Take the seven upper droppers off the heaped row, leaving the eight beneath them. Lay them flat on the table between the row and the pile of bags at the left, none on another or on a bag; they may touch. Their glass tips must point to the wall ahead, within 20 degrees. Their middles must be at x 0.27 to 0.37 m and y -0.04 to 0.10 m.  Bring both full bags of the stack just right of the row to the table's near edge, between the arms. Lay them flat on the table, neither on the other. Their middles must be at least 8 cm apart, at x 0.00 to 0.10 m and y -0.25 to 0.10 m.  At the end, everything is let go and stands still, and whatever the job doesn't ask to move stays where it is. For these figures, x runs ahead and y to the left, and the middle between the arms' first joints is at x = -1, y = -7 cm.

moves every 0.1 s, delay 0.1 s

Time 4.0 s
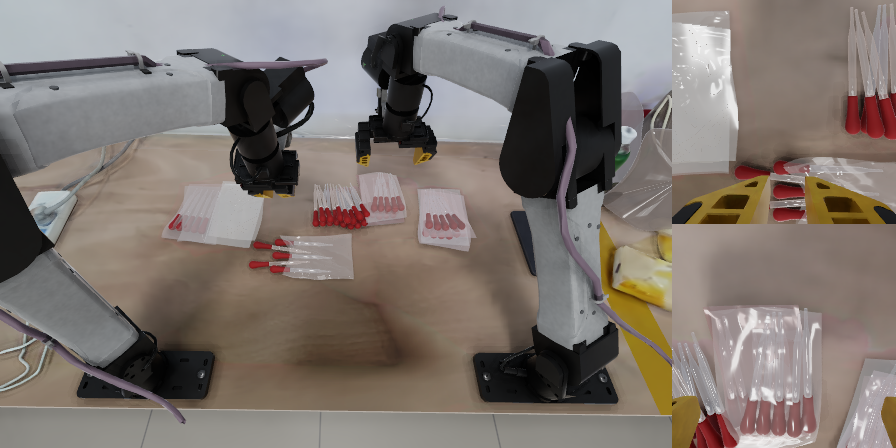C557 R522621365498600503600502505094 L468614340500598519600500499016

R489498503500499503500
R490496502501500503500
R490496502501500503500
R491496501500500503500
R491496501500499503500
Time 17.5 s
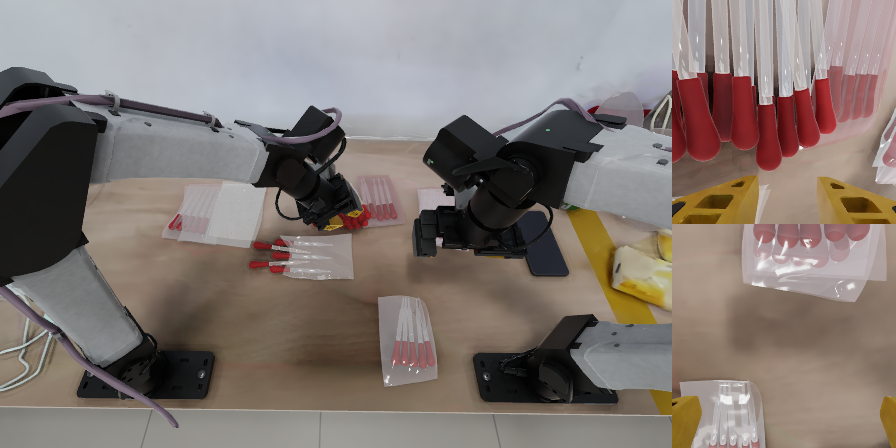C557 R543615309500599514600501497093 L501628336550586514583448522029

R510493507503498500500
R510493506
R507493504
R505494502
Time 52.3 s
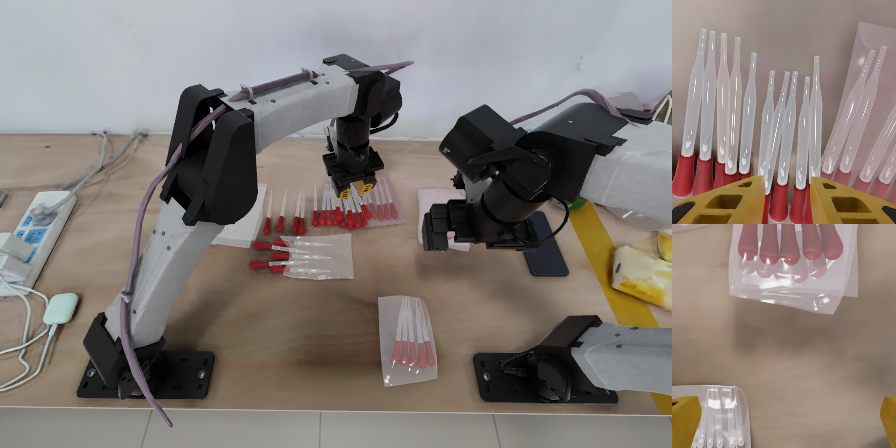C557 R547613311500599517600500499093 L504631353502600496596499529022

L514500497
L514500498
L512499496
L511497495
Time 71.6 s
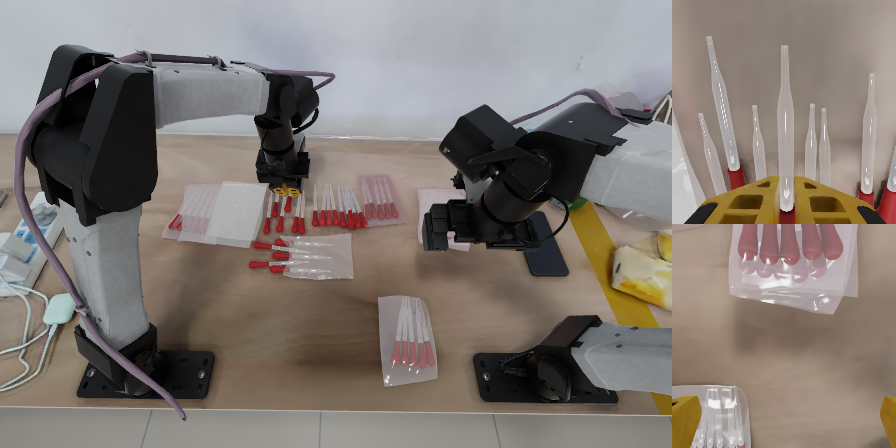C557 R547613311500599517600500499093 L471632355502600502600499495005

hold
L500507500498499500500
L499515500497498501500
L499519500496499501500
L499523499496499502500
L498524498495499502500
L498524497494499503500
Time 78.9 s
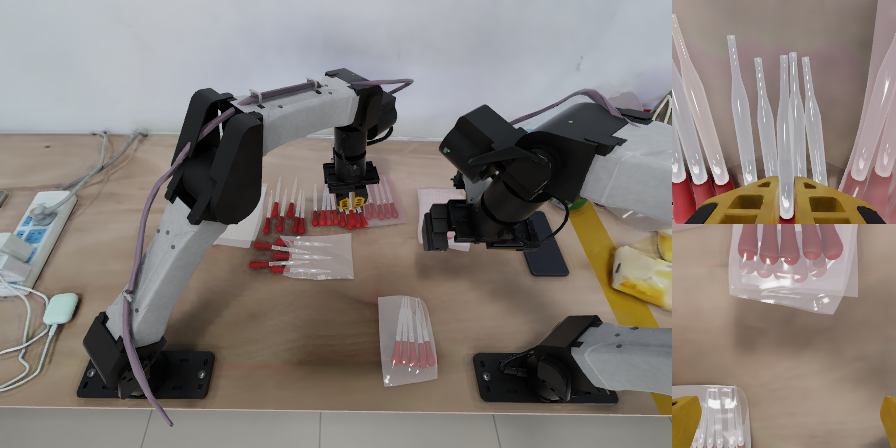C557 R547613311500599517600500499093 L502637349501599486599500511005

hold
L500497501501500500507
L501493502501500499500
R496501508 L501487503503500498500
R492503515499500500500 L503480504504500497500
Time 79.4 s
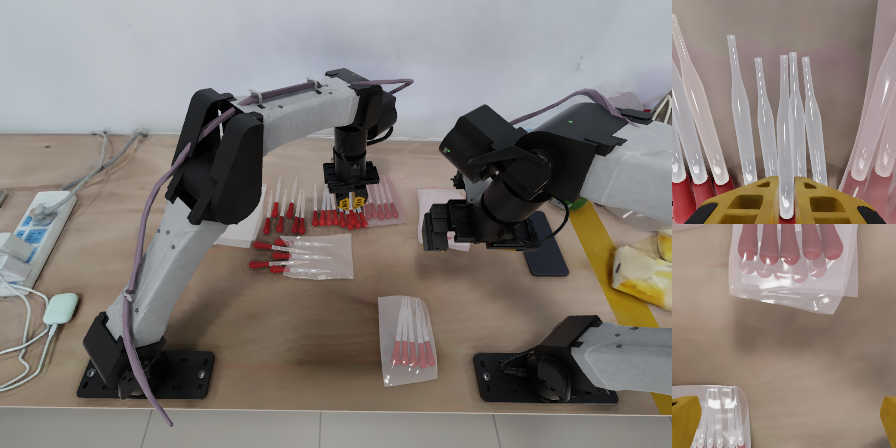C557 R547613311500599517600500499093 L502637349501599486599500511005

R485505527498499500500 L503473504505500495500
R480504536 L504465505507500494500
R479503535499498502500 L505460506508500493500
R479504535499497503500 L498456508509501493500
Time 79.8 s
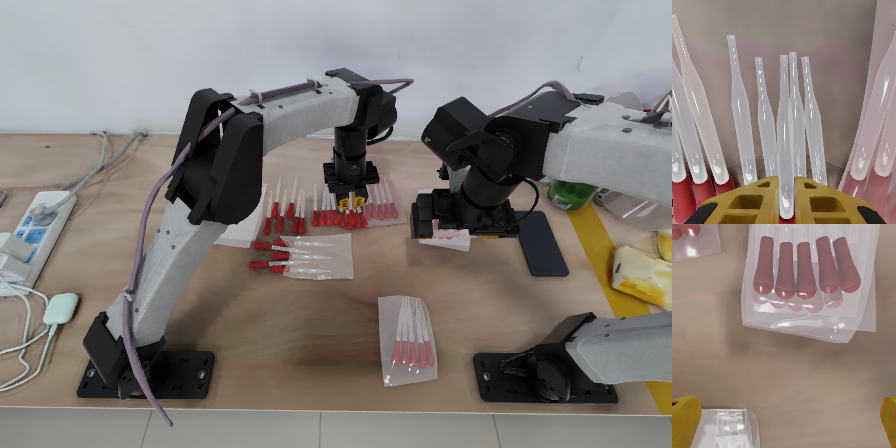C557 R543616319502599514600498499093 L502637349502599486599500511005

R478504537499497503500 L490453510511502493500
R477504538499496503500 L484455509511503494500
R476505538498496503500 L475464513511503496500
R476506539498496503500 L466472517511503498500
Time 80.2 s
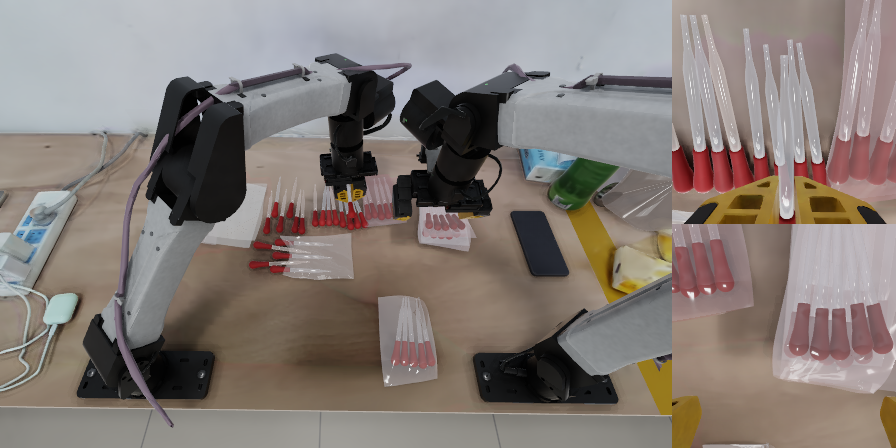C557 R537618330501599513600499500093 L501629349506599491600495508005

R477506538498497503500 L461478517511503500500
R477507538498497503500 L460484515510504501500
R477507538498497503500 L462487514510505501500
R478508536498497503500 L464490513509505502500
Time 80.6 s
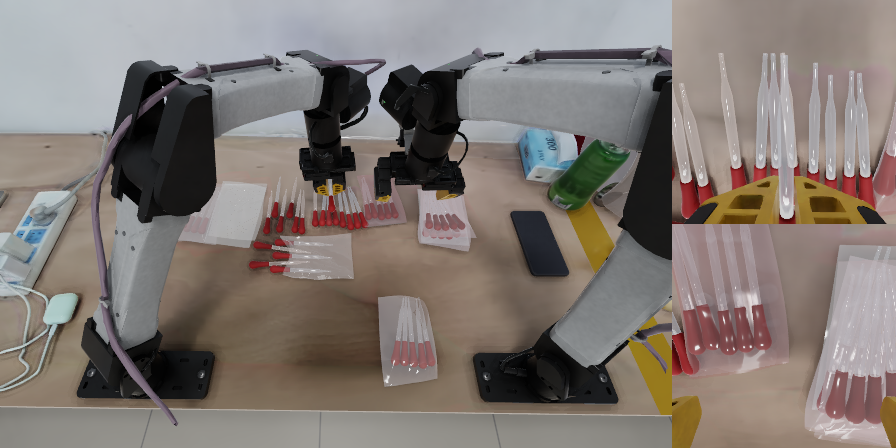C557 R529620343499599511600501502093 L491629353505600496600495505005

R481508531497497502500 L470492510507504502500
R484507526497497502500 L478493507505503501500
R486506522498497502500 L485492506505502500500
R489505519498498502500 L488490505505501499500
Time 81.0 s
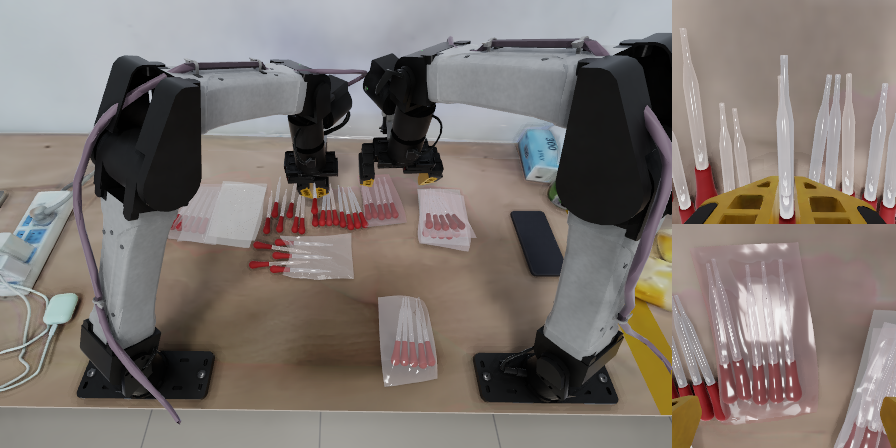C557 R523622353498599510600502504093 L483633354501600497600499502005

R491505515498498501500 L489489505505500499500
R493505512498498501500 L489488505504500499500
R494505510498499501500 L491485506505500499500
R494504509497499501500 L492484506505500499500
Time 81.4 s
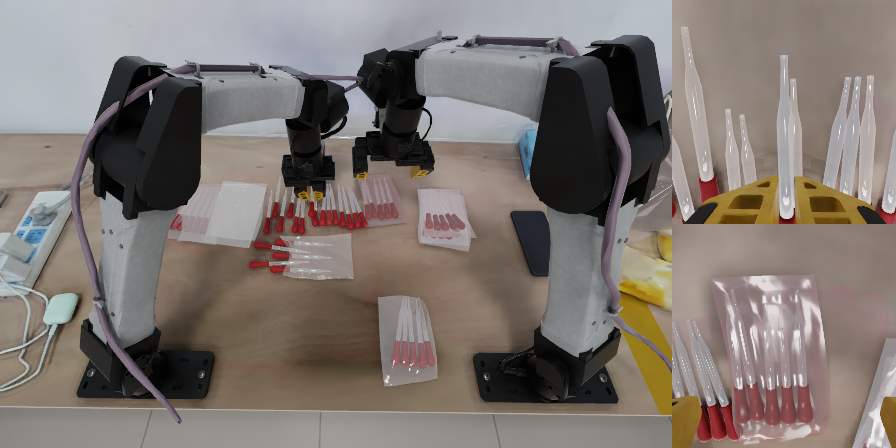C557 R520623358497599510600502505093 L482636354501600496600499501005

R494505509498499501500 L493484506505500499500
R494505510 L494484506505500499500
R495506509498499501500 L494484506505499499500
R496505507498498501500 L494484506505499499500
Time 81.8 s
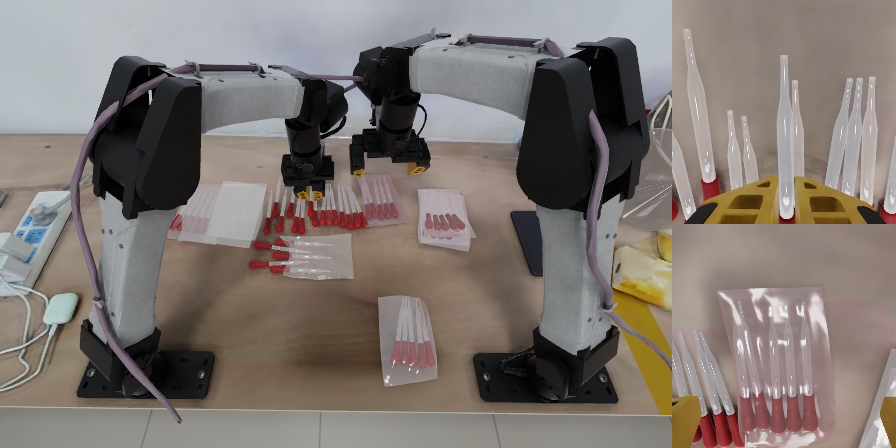C557 R519623360497600509600502505093 L482636354501600496600499501005

R498505504498499502500 L494484505505499498500
R499504502 L497486504504500498500
R499504501 L499492502
R499504501
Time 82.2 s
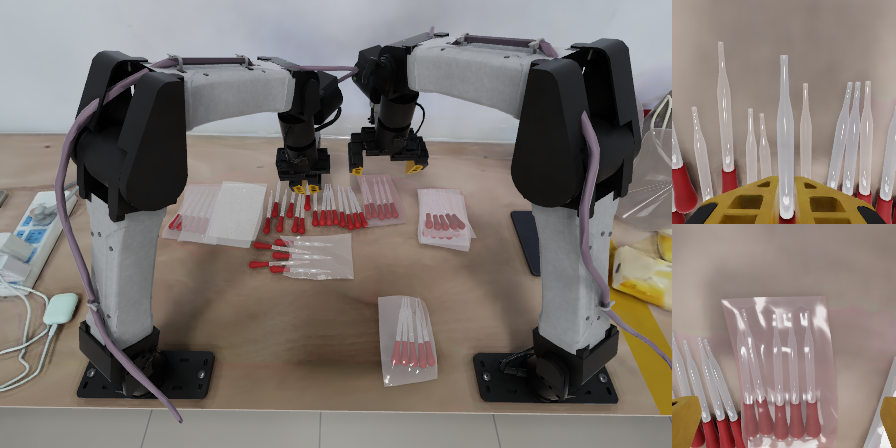C557 R519624361497600509600503505093 L480631356502600501600498501005

R499504501 L500503499
R499503501 L500503499
R499502501 L500503499
L500503499
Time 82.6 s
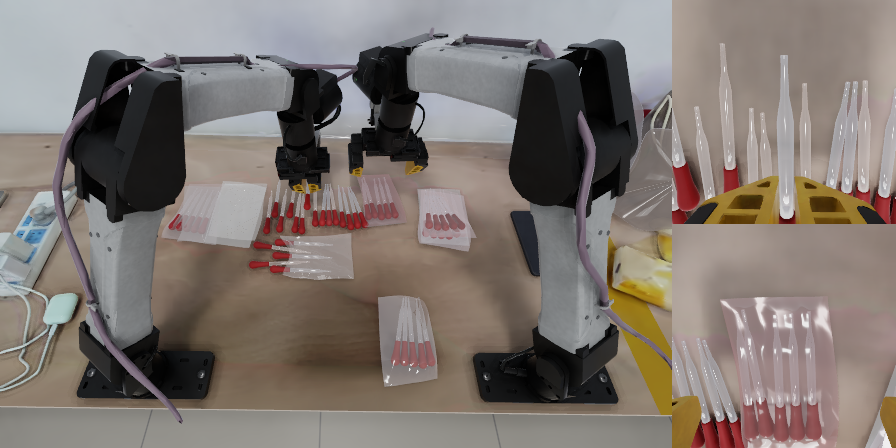C557 R519624361496600507600504506093 L480631356502600501600498501005

L500502500
L500502500
L500502500
L501502500
hold
L500510499498500501504
L499518499497500502500
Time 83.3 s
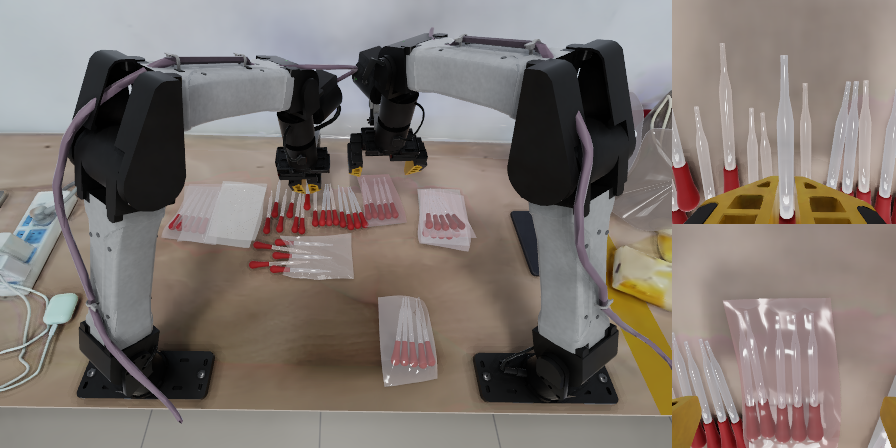C557 R518624362495600507600504506093 L480631356502600501600498501005

L499522499496500503500
L498525498495500503500
L498522498496500503500
L499516499497500502500
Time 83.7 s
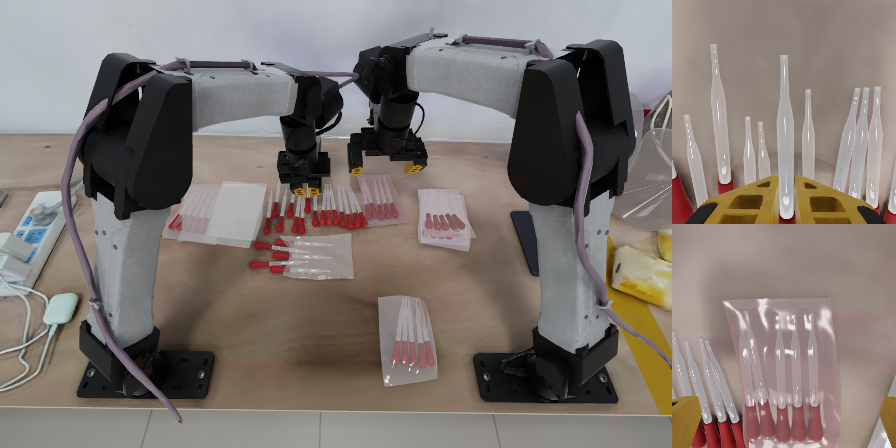C557 R518624362495600507600504506093 L480635356501600499600499501005

R498513501499498499495 L499512499
R496525502497497498495 L499512499
R497531502496497497500 L499511499498500502514
R497529502497498498500 L499510499498500501506
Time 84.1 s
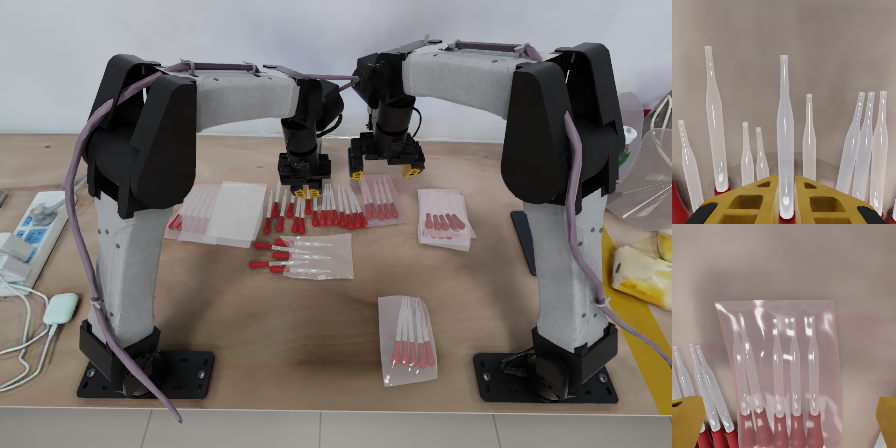C557 R518629361497600504600502507089 L480636356501600499600499501008

R496519502499498499500 L499510499
R496513502500499499500 L499510499
R497510501 L499505499499500501500
R497508502 L500498501501500500500
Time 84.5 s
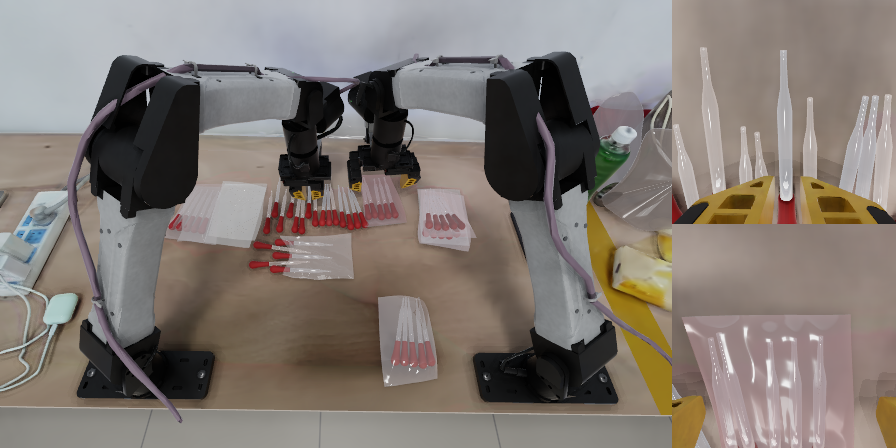C557 R518636361500600500600500508089 L480637356500600498600500501012

R497505502 L501487503503500498500
R498504500 L502480504505500497500
R498504500 L503474505506500496500
R498504499 L504467506508500495500
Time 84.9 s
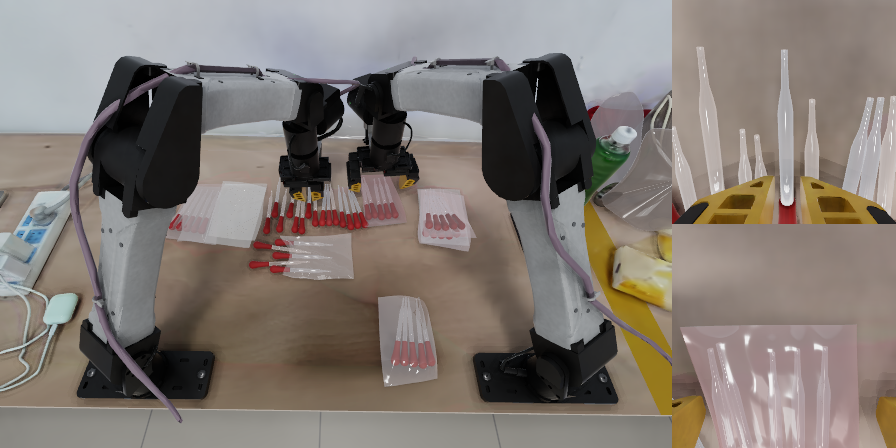C557 R518637362499600501600501508089 L480638356500600498600500501012

R498504499500499499494 L496461498509500496517
R498504499500499499494 L489457490510500497517
R499503499500499500488 L481456482510500499536
R499501500500499500488 L478457480511501499529
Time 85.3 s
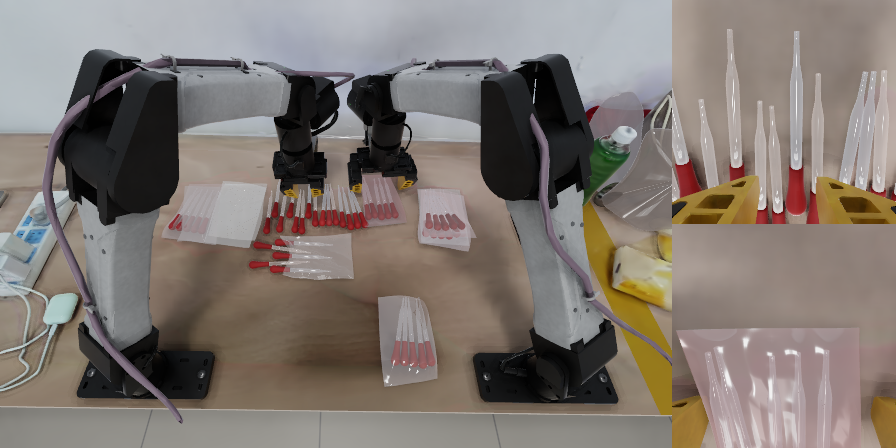C557 R518638362499600500600501508081 L478631353502600502600498501036

R500500499500500500488 L480462481510501500513
R500500498500500500488 L482466483510501500527
R500500499500500500488 L485471485509501500527
R501500499499500500488 L487474486508501500513
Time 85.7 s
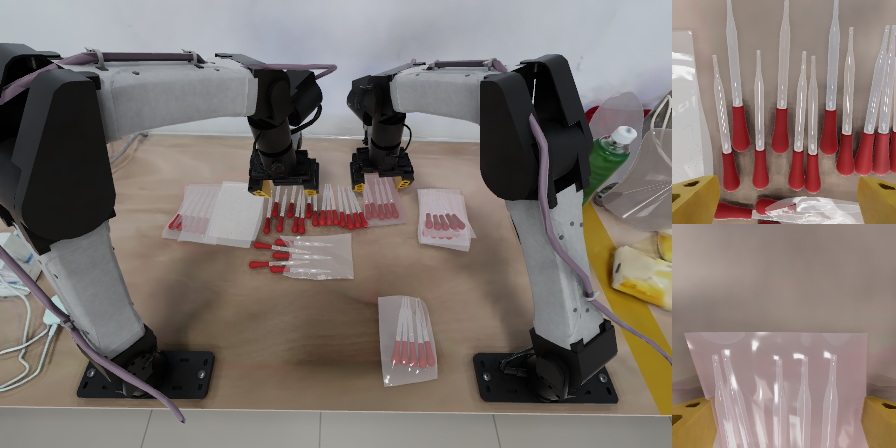C557 R518638362499600501600501508072 L471622346501600509600499500076

R501500499499500500494 L490476489507501500500
R500500499500500500494 L492478491506501500500
R500500499500500500494 L495482492505501500500
R501500499500500500504 L495483492505501500511
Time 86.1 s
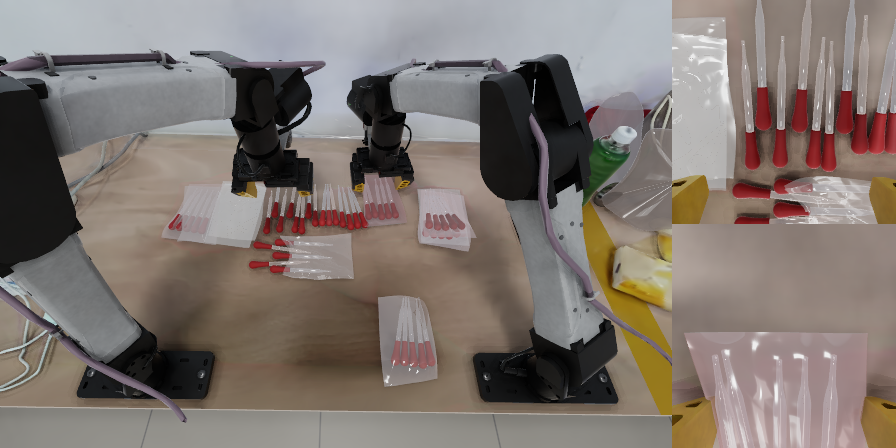C557 R518638362499600501600501508071 L467618344500599514600500500083

L495484491504501500511
L494483491504501500505
L494483491504501500500
L494484490504502500500
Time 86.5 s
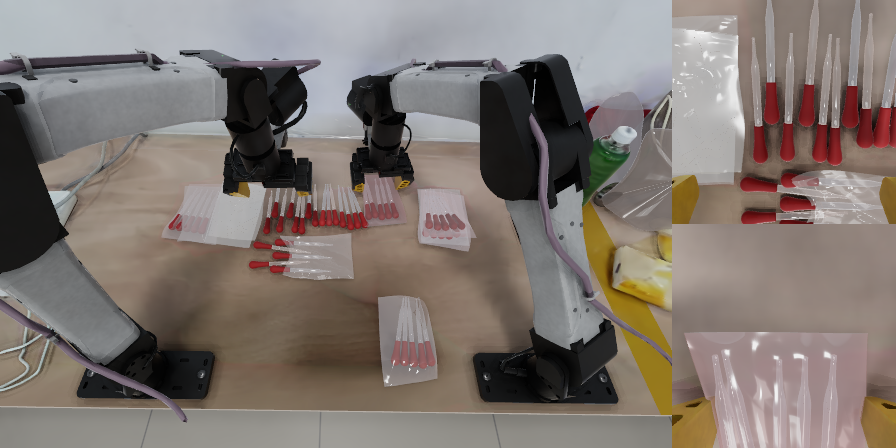C557 R518638362499600501600501508071 L466616342500599516600500501093

L496485492504502500500
L497487493503501500500
L498489494
L498490494
